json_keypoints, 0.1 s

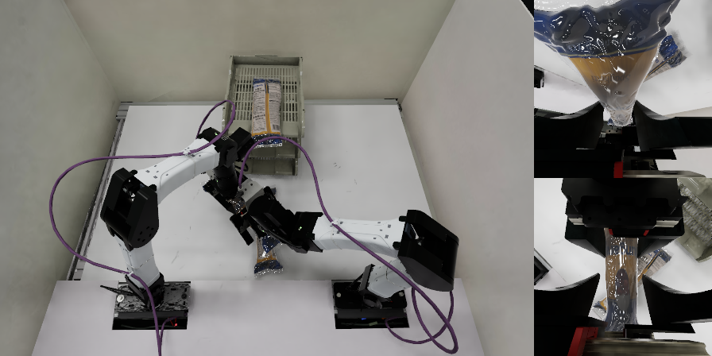R 197 28 118, 58 56 -59, 69 -72 1, 85. L 234 62 122, -8 -6 -100, 69 -73 -1, 54. Camera -161 -12 944, 51 -1 -86, -1 -100 0
{"right": {"points": [126.9, -38.9, 189.0, 160.6, 65.8, 117.8, 233.6, -9.9, 118.6]}, "left": {"points": [243.7, 68.8, 241.7, 259.9, 34.8, 121.9, 209.0, 88.5, 122.7]}}

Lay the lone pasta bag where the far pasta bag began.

{"right": {"points": [127.9, -36.5, 192.4, 161.8, 68.8, 122.1, 234.8, -6.9, 122.6]}, "left": {"points": [243.7, 69.3, 240.1, 245.8, 50.5, 120.5, 223.1, 74.6, 120.9]}}
